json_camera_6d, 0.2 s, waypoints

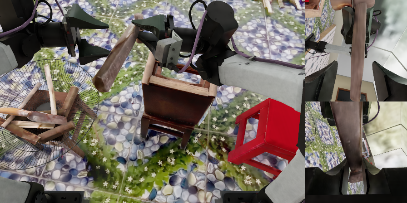R -43 -187 476, -99 -10 -6, 11 -73 -67, 23. L -113 -147 443, 98 -10 18, 6 -72 -69, 63. Camera 975, 0 -48 -88
{"right": {"position": [-0.043, -0.187, 0.476], "rotation": [-0.021, 0.673, -0.739, 0.111, -0.733, -0.671], "gripper": 0.023}, "left": {"position": [-0.113, -0.147, 0.443], "rotation": [-0.201, -0.689, 0.697, 0.056, -0.718, -0.694], "gripper": 0.063}}

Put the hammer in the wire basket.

{"right": {"position": [-0.043, -0.187, 0.476], "rotation": [-0.021, 0.673, -0.739, 0.111, -0.733, -0.671], "gripper": 0.000}, "left": {"position": [-0.113, -0.152, 0.434], "rotation": [-0.191, -0.715, 0.673, 0.050, -0.691, -0.721], "gripper": 0.062}}
